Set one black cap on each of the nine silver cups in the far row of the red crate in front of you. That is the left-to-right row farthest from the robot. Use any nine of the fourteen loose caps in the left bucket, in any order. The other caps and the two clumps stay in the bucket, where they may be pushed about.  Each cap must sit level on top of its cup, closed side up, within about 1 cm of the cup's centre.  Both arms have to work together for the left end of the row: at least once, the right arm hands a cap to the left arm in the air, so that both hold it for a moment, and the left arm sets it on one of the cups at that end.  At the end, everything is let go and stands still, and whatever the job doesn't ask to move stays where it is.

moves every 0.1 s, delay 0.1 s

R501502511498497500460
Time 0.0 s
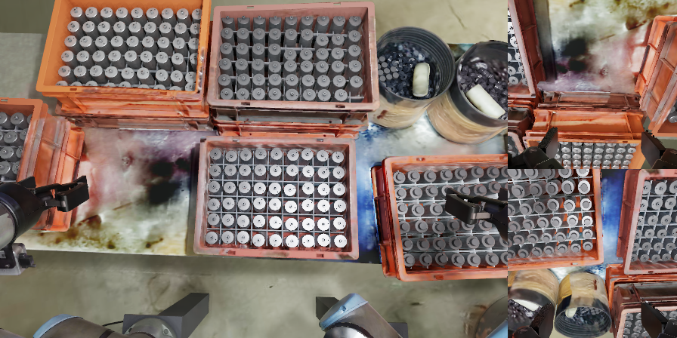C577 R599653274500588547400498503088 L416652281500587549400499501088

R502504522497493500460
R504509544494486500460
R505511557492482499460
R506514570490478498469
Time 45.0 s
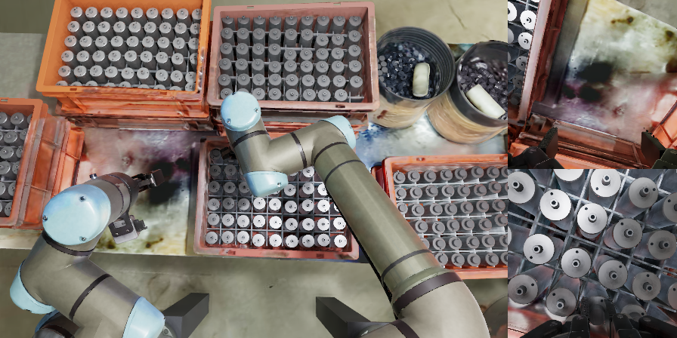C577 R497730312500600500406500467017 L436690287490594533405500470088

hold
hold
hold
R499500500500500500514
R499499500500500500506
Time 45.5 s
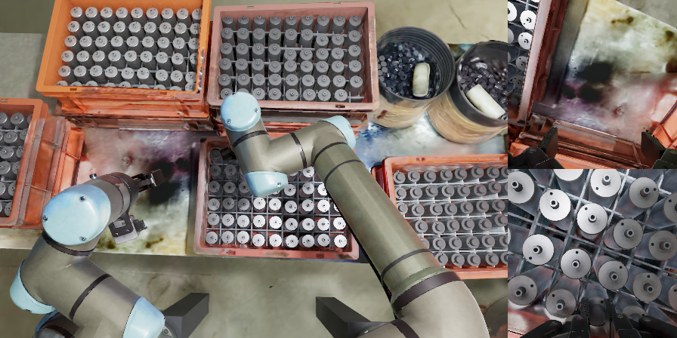C577 R497731312500600500406500467018 L436690287490594533405500470088

R500499500500500500506
hold
R500486499
R500473498
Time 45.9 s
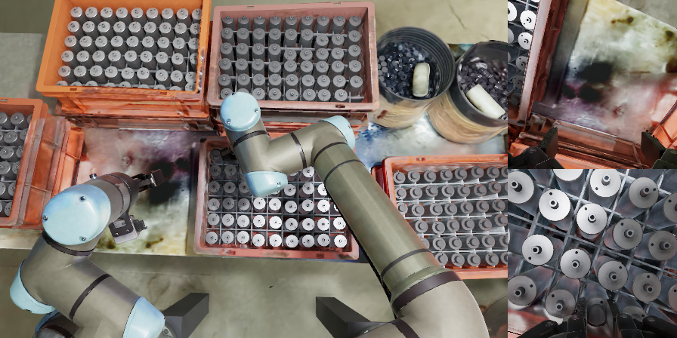C577 R497730312500600499406500466023 L436690287490594533405500470088

R501447498
R502432497
R509420500501498500500
R516421504501496500500
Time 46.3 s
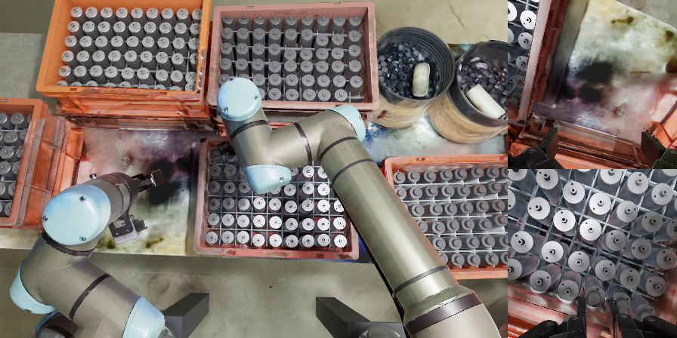C577 R498709311500600500406500466023 L436690287490594533405500470088

R534430515501492500500
R546439522500490501500
R561459531500486501500
R566472535500485502500
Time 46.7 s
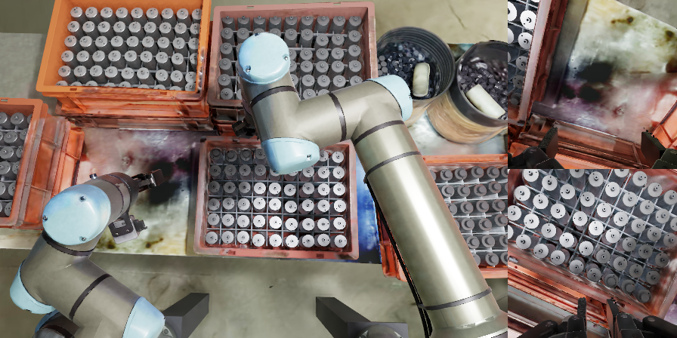C577 R513686318499600500411499455023 L436690287490594533405500470088

R572489538500484502500
R572495539500484502500
R572500539500483501500
R571499539500483501500
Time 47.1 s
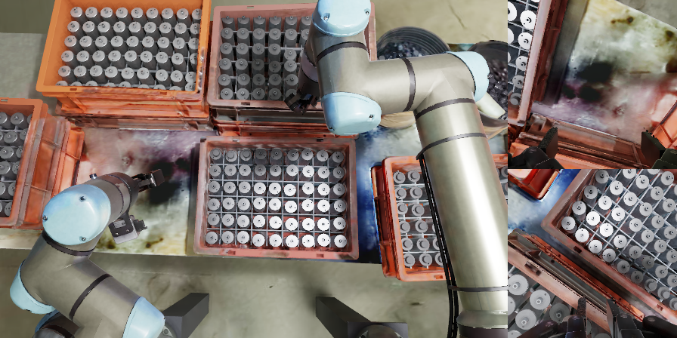C577 R539684332497600499423497437023 L436690287490594533405500470088

R571499539499483501500
R572499540499484502500
R572499540499484502500
R572500539500484502500
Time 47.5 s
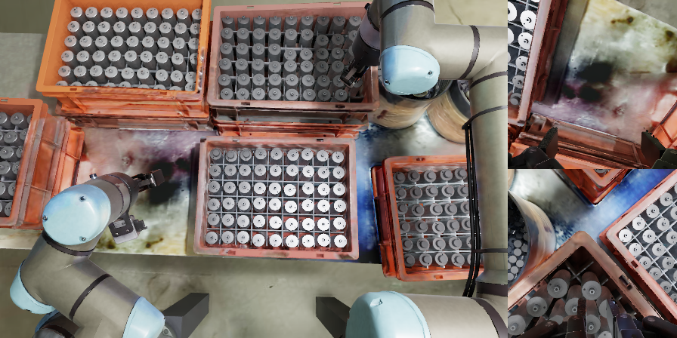C577 R566683347495600498438495422023 L436690287490594533405500470088

R571503539500483501500
R571506539500483501500
R565522536499484501500
R560537533499486501500
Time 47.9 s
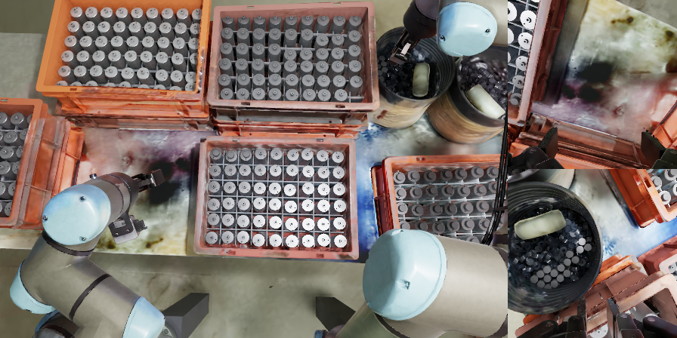C577 R591686361494600496456494410023 L436690287490594533405500470088

R540559522499490500500
R526569515500494500500
R508568504
R503560501
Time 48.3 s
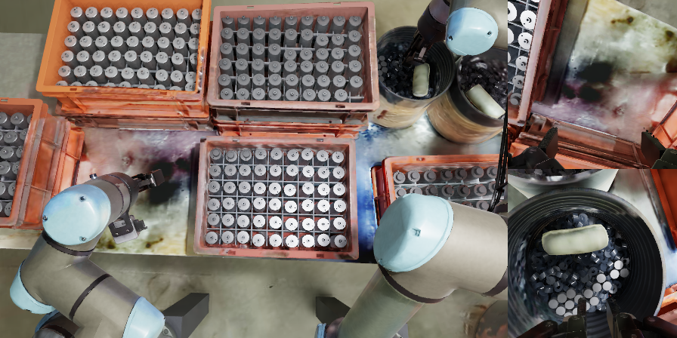C577 R602710367494600495465493407023 L436690287490594533405500470088

R498542499
R498530500
R499514500
R499506500
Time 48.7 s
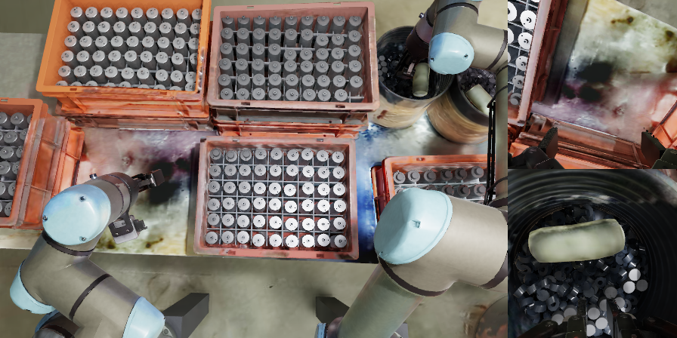C577 R602722367494600495465493407023 L436690287490594533405500470088

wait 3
R501503503
R502506505
R503513509
R504516512
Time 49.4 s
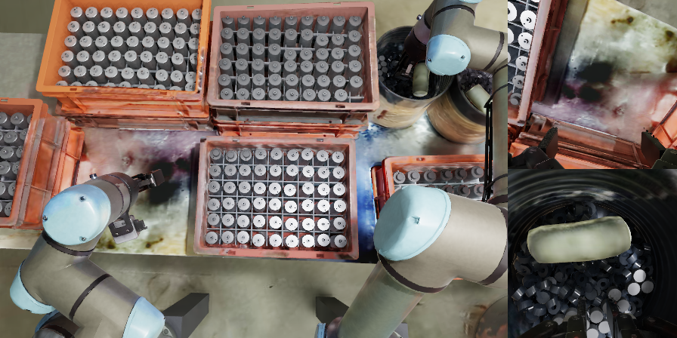C577 R602724369494600495465493407023 L436690287490594533405500470088

R504518511
R503517508
R502515503
R501513501
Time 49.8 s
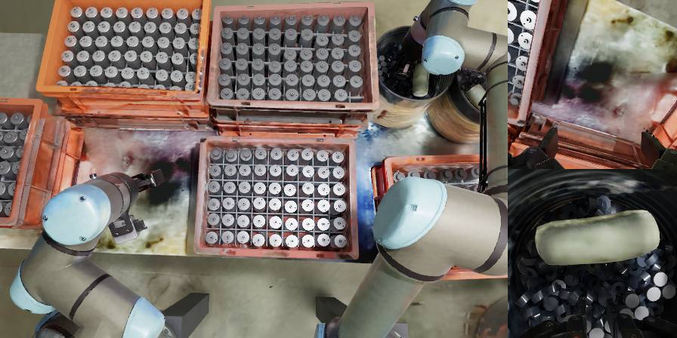C577 R603730372494600495465493407023 L436690287490594533405500470088

R497509495
R493507491
R490503490
R489498493
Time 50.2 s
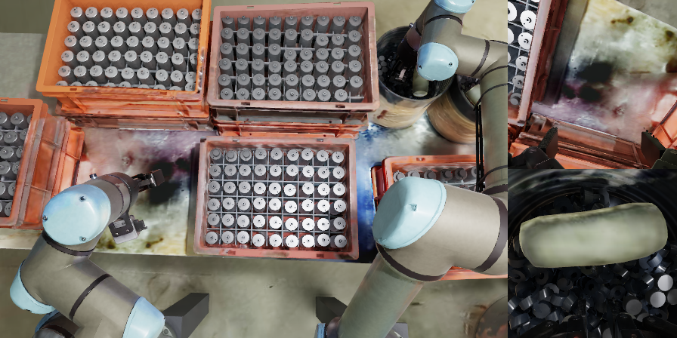C577 R601734369494600495465493407023 L436690287490594533405500470088

R488498498
R487498500
R491499502
R496500501
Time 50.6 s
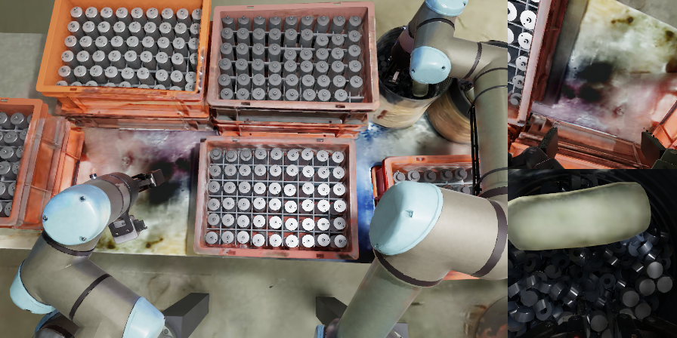C577 R597734369494600495465493407023 L436690287490594533405500470088

hold
hold
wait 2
R500501500500500500477
R500501499500500500477
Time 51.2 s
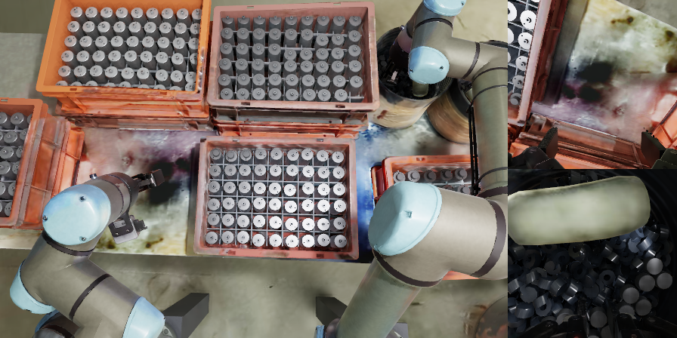C577 R597734369494600495465493407022 L436690287490594533405500470088

R500500500500500500478
R500500499500500500483
R500500499499500500483
R500500499499500500483
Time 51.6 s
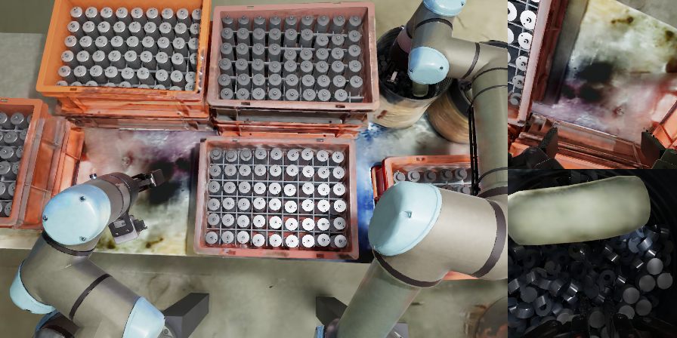C577 R597734369494600495465494407018 L436690287490594533405500470088

R501488500
R503475500
R505450501
R507432500
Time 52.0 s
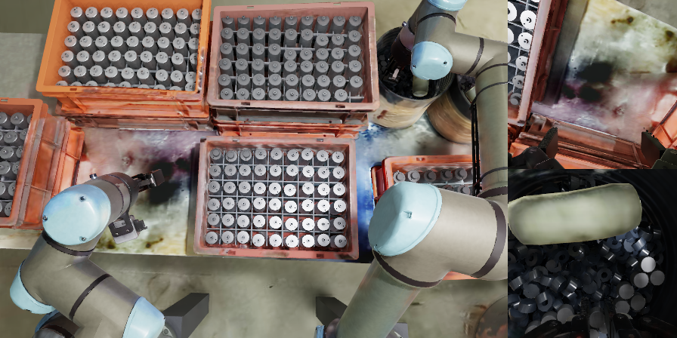C577 R597727369494600494465492407018 L436690287490594533405500470088

R505420499
R502419496501501500490
R488424487501505500490
R475429479501509500490
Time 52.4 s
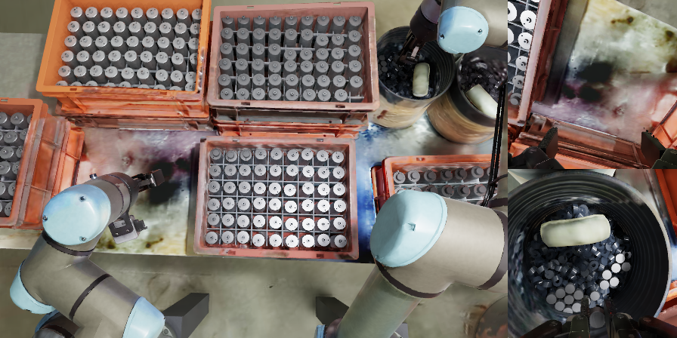C577 R597698367494600495463493407018 L436690287490594533405500470088

R455449468500514500490
R444465462500516500490
R435485456500518500490
R434491456501518499490
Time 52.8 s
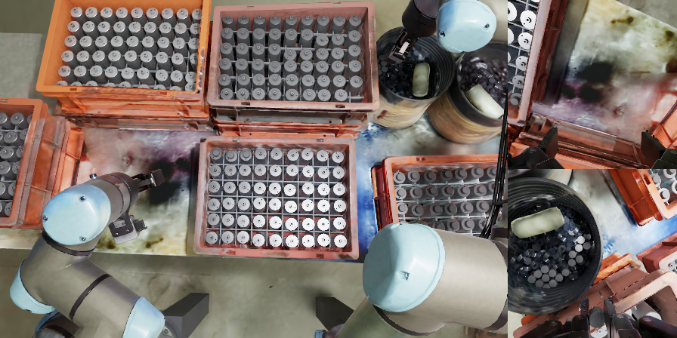C577 R578684354493600495446492416018 L436690287490594533405500470088

R433497456500518500490
R433497457500518500490
R433498457500518500490
R433498456501518500490
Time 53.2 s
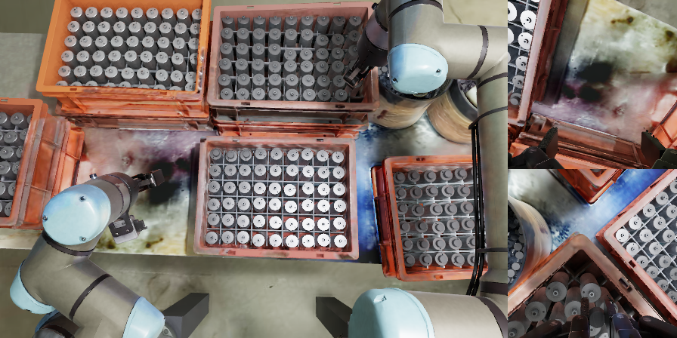C577 R554684339492600497428492431018 L436690287490594533405500470088

R433498456501518500490
R433498456501518500490
R434507458500517500490
R436515459500517500490
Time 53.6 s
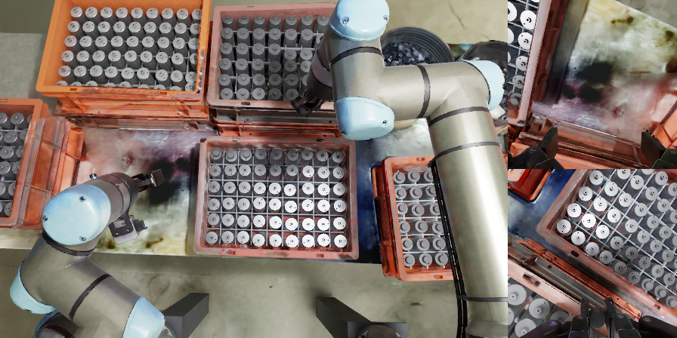C577 R529684323492600499414493449018 L436690287490594533405500470088

R444535466500515500490
R450548471500513500490
R467565483500509500490
R478572491500506500490
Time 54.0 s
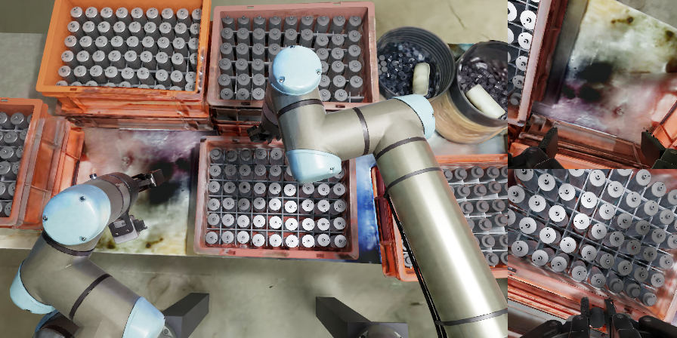C577 R510701312492600501407493464018 L436690287490594533405500470088

R492569499
R496561501
R500544503
R500533502
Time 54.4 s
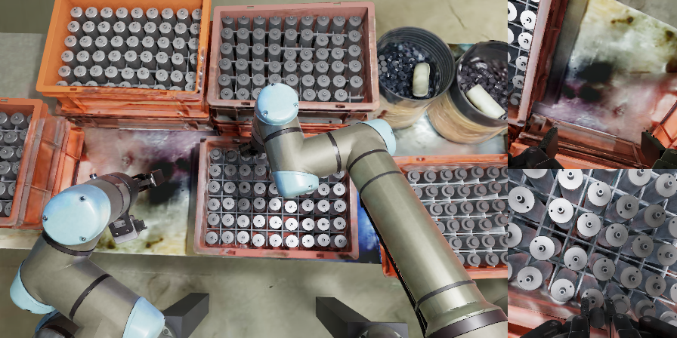C577 R508724312492600501406493466017 L436690287490594533405500470088

R500520501
R500517500
R500509500
R500504500
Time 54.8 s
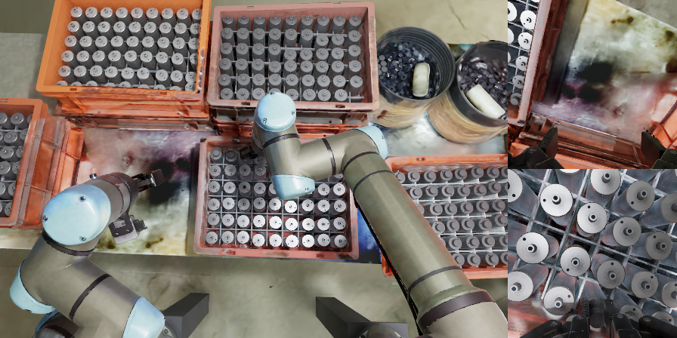C577 R507731312492600501406493466017 L436690287490594533405500470088

hold
hold
R501500500500500500514
R500499500500500500506
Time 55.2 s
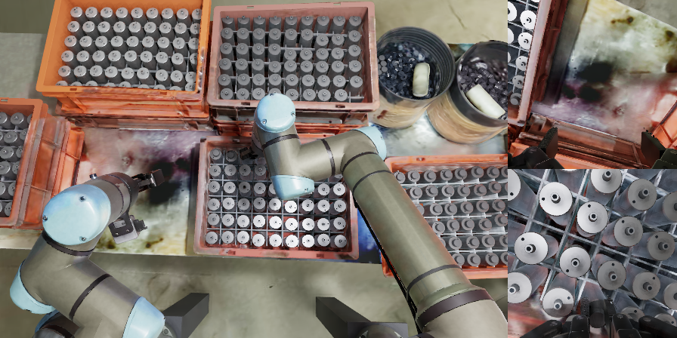C577 R507731312492600501406493466017 L436690287490594533405500470088

R500499500500500500506
hold
R501487500
R501475499
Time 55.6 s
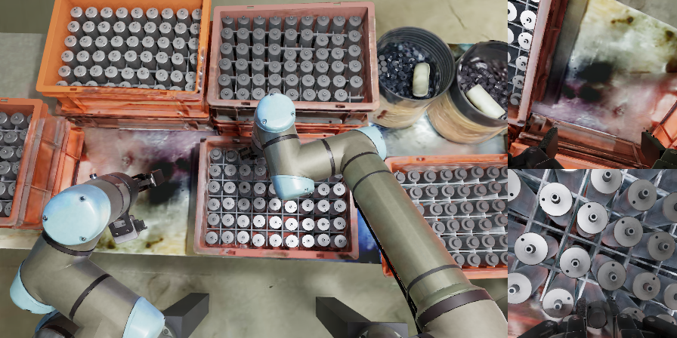C577 R508730312492600501406493466023 L436690287490594533405500470088

R501450498
R502435497
R508423501500498500500
R515423504500497499500
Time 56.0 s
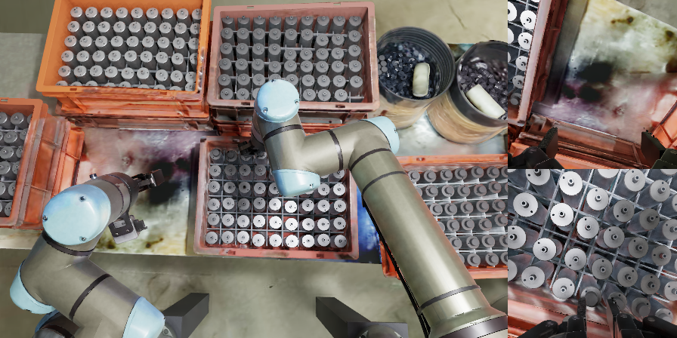C577 R508709311492600500406493466023 L436690287490594533405500470088

R531430515500494499500
R542439523501492499500
R556459534501489499500
R561472539501488499500
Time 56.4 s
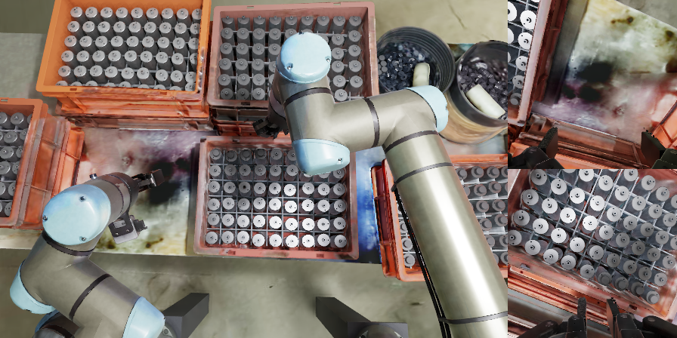C577 R522686319493600500410494457023 L436690287490594533405500470088

R566489543500487498500
R567495544500487498500
R567500544500486498500
R568500544500486499500
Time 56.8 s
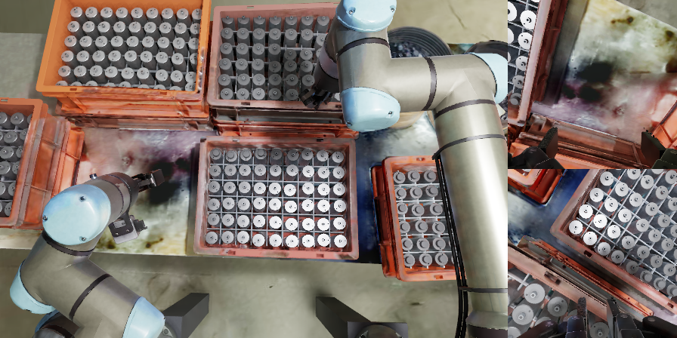C577 R546683334496600500418496442023 L436690287490594533405500470088

R567500544500486499500
R568500544500487499500
R567501544500487498500
R568501544500486498500
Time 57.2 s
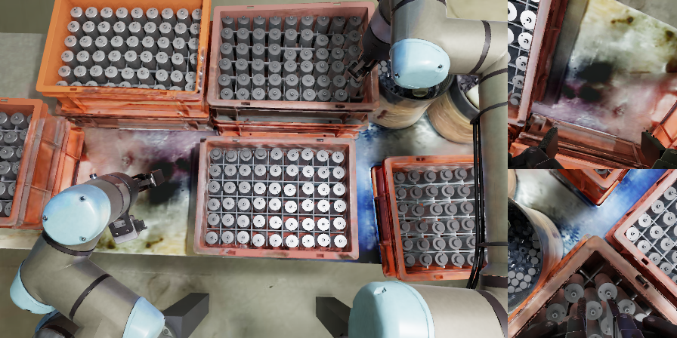C577 R570683351497600499430498429023 L436690287490594533405500470088

R566506544501486498500
R566510544501486499500
R558528540500488499500
R552542537500489499500
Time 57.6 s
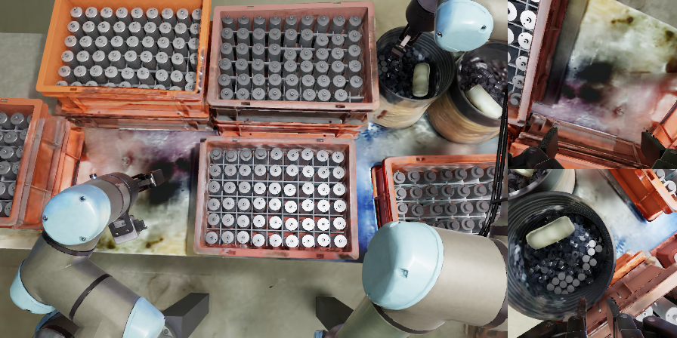C577 R594687366499600500443500418023 L436690287490594533405500470088

R534562526500493499500
R522569519501496500500
R506566508
R502558505
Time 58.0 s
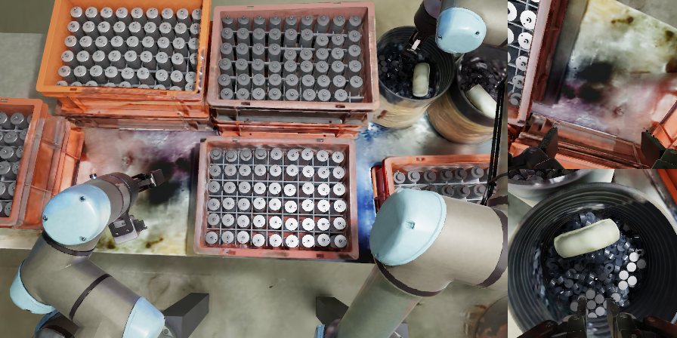C577 R603710374500600500449500414023 L436690287490594533405500470088

R499541502
R498530502
R499514501
R499506500
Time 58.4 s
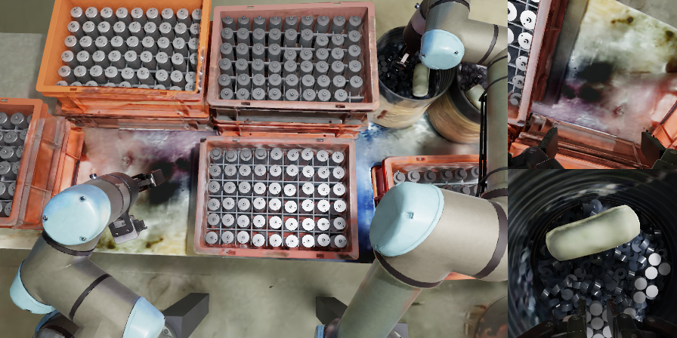C577 R603722375500600500449500414023 L436690287490594533405500470088

hold
hold
R500508500
R500515500
R500522500
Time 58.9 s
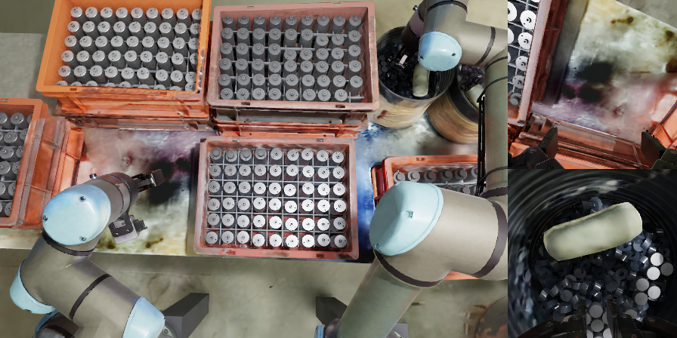C577 R603724375500600500449500414023 L436690287490594533405500470088

R500524499
R500521499
R500517500
R498511502
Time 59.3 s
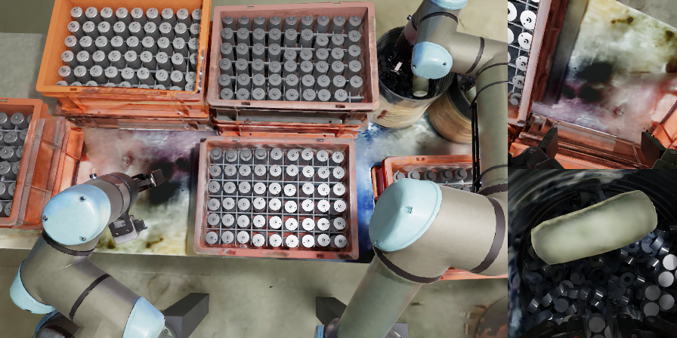C577 R603732375500600500449500414023 L436690287490594533405500470088

R495508503
R493504504
R493501505
R495500503
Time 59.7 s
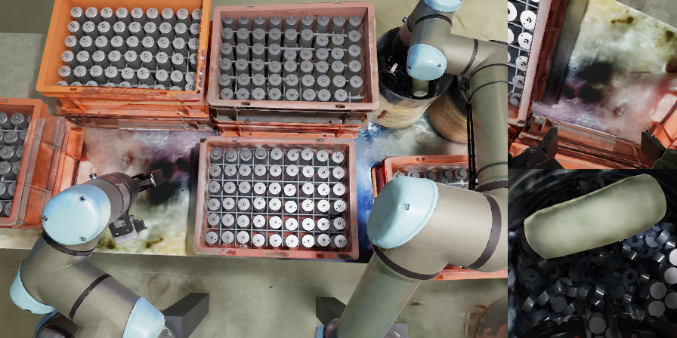C577 R601734376500600500449500414023 L436690287490594533405500470088

R498501501
hold
hold
hold
R500501500500500500477
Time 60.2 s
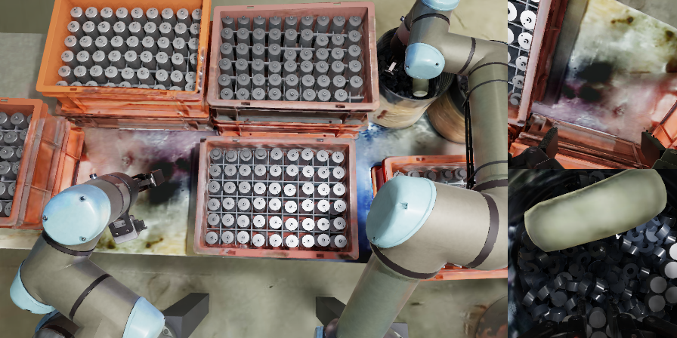C577 R600734376500600500449500414023 L436690287490594533405500470088

R500501500500500500477
R500500500500500500478
R500500500500500500484
R500500500500500500484
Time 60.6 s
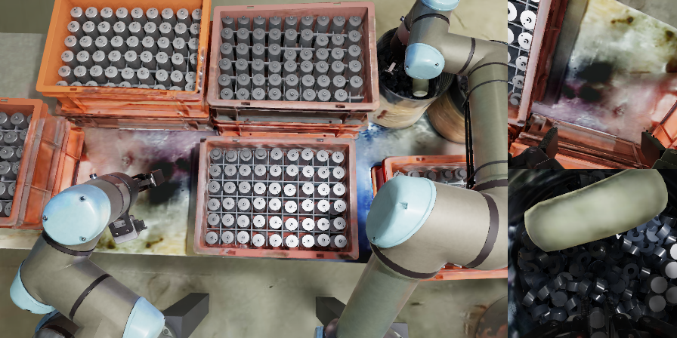C577 R600734376500600500449500414017 L436690287490594533405500470088

R500500500500500500484
R501488499
R502476499
R503450498
R505433498
R503421495
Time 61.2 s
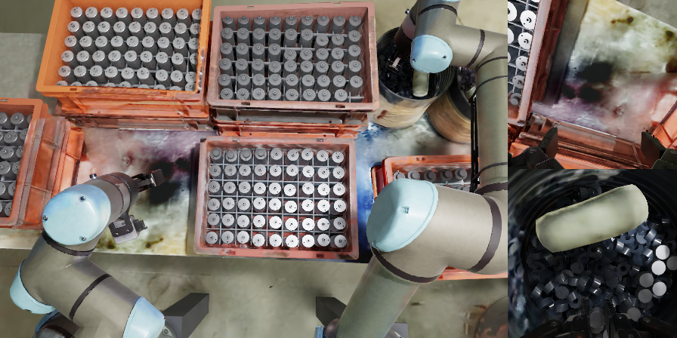C577 R600720376500600500449500414017 L436690287490594533405500470088

R502420493
R489424484500504500490
R478429476500507500490
R459447463500511500490
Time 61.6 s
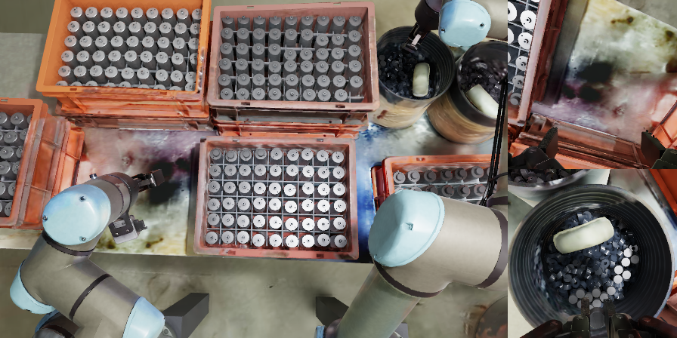C577 R597693370500600499445499416017 L436690287490594533405500470088

R450461457501512499490
R441482451500514500490
R440490452501514500490
R438497451500515500490
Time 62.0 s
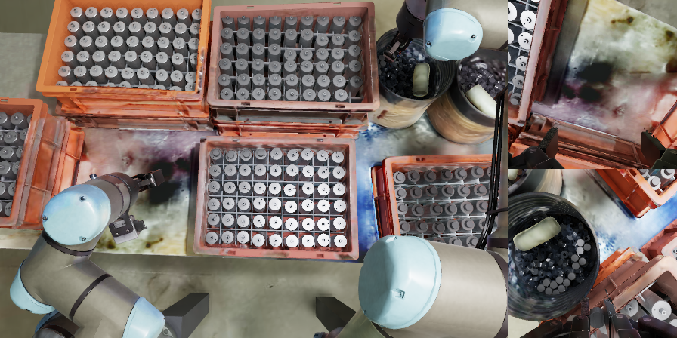C577 R578684354500600499432499426017 L436690287490594533405500470088

R437497451501515500490
R438497452500515500490
R438497452501514500490
R438498452500514500490
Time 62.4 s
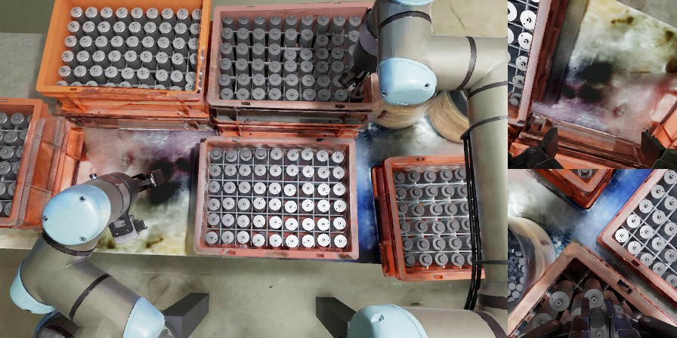C577 R555684337500600500420499441017 L436690287490594533405500470088

R438499451501515500490
R439508453500515500490
R440516455500514500490
R448536463500512500490
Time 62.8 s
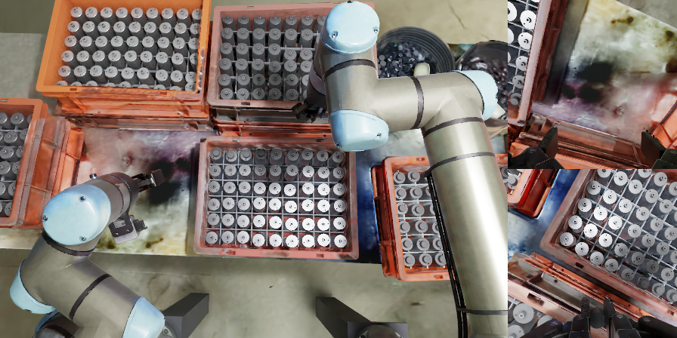C577 R532687319500600499410500457017 L436690287490594533405500470088

R456549469501510500490
R471565482501507500490
R481570490500504500490
R492567499
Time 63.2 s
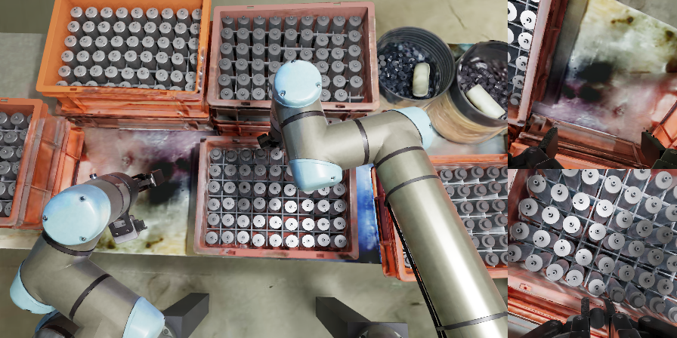C577 R520709311500600500406500466017 L436690287490594533405500470088

R495559501
R499542503
R499531502
R500519501
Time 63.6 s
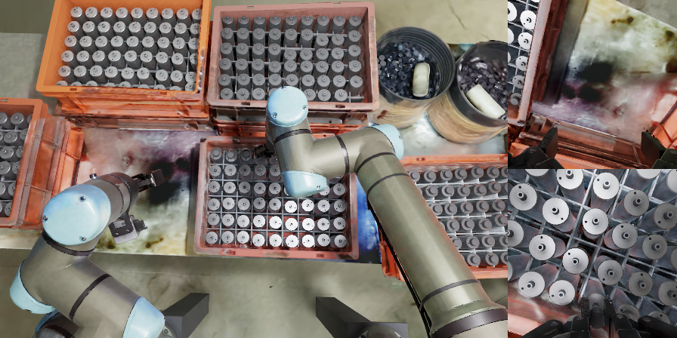C577 R519726312500600500406500466017 L436690287490594533405500470088

R500516500
R500509500
R500504500
hold
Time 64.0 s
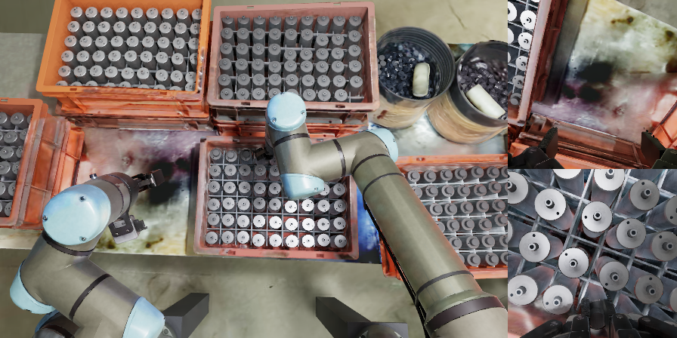C577 R519731312500600500406500466017 L436690287490594533405500470088

hold
hold
R500499500500500500514
R500499500500500500507
R500499500500500500507
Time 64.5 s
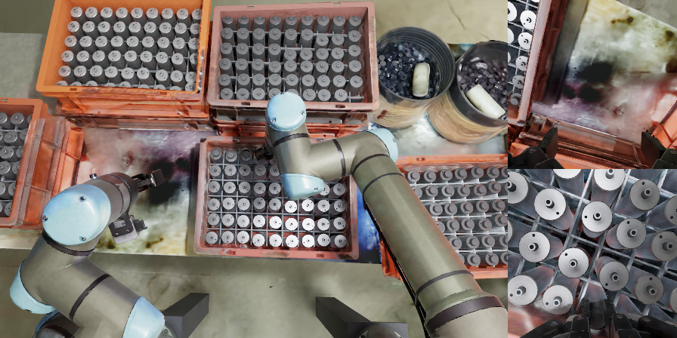C577 R519731312500600500406500466024 L436690287490594533405500470088

hold
R500485500
R500472499
R501447498
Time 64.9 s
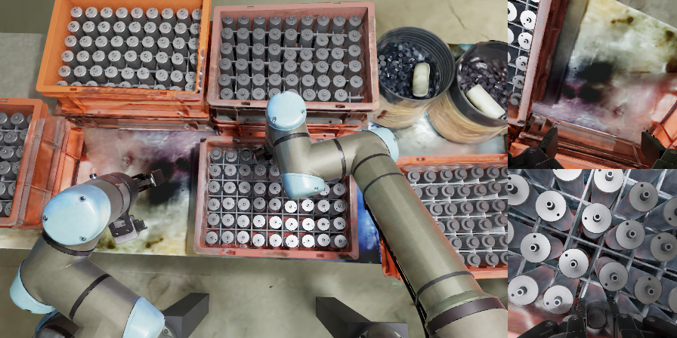C577 R519726312500600499406500466023 L436690287490594533405500470088

R502433497
R509420502501498500500
R517421507502497500500
R533431520503494501500
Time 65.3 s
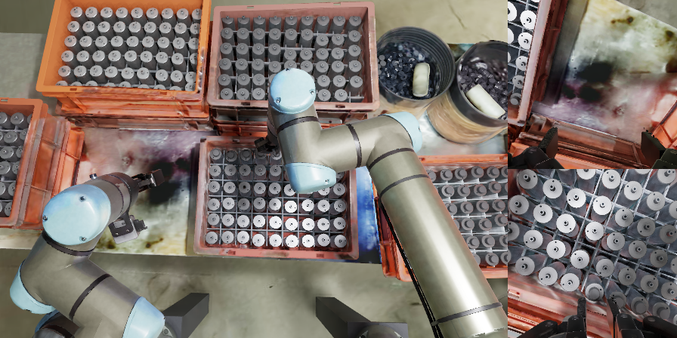C577 R521700312500600500407500464023 L436690287490594533405500470088

R545441530503492501500
R557463542503489502500
R561477546504488502500
R565494550504487502500
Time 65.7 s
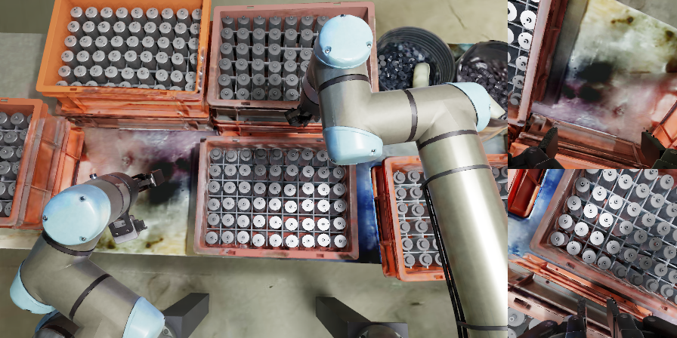C577 R540684325497600504412500453023 L436690287490594533405500470088

R566496551504487502500
R566500552504486502500
R566500551504487503500
R565501551504487503500
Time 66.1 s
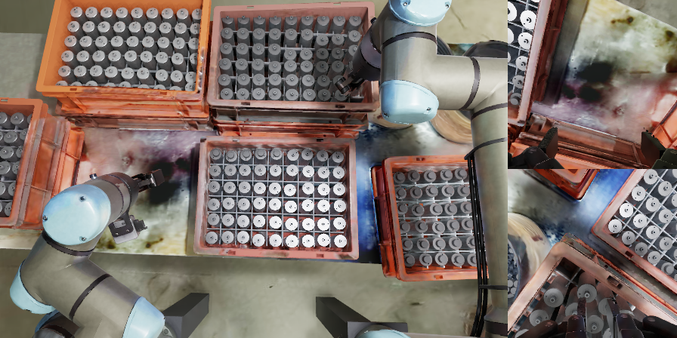C577 R564683344494599509421500438023 L436690287490594533405500470088

R566501551503487503500
R565504551503486503500
R565507551503487503500
R559523548503488503500
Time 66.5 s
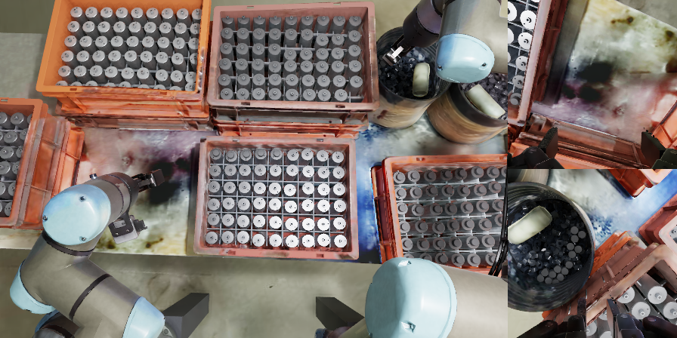C577 R588684362488599512433500426023 L436690287490594533405500470088

R553538545502489503500
R536559534501492502500
R524569526501495502500
R508570514
